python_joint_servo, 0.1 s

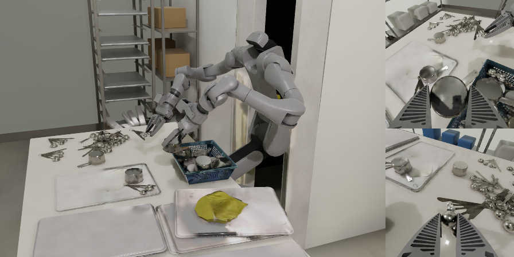R joints -67 -65 -8 -133 90 -60 -34, 523 -209 104, 63 21 -74, 41 -91 9, 35. L joints 52 65 7 -130 -38 67 -43, 515 166 186, 42 -50 -76, -83 -54 -10, 90. Camera 969 1687 830, -32 -88 -34, -94 34 0
right.servo_j([-1.165, -1.139, -0.134, -2.319, 1.563, -1.042, -0.598])
right.gripper.move(0.035)
left.servo_j([0.910, 1.131, 0.131, -2.267, -0.667, 1.177, -0.743])
left.gripper.move(0.090)

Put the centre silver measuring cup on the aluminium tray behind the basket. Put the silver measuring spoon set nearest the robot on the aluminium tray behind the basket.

right.servo_j([-0.979, -1.065, -0.269, -2.265, 1.537, -1.104, -0.593])
right.gripper.move(0.000)
left.servo_j([0.805, 1.043, 0.216, -2.212, -0.637, 1.265, -0.664])
left.gripper.move(0.050)
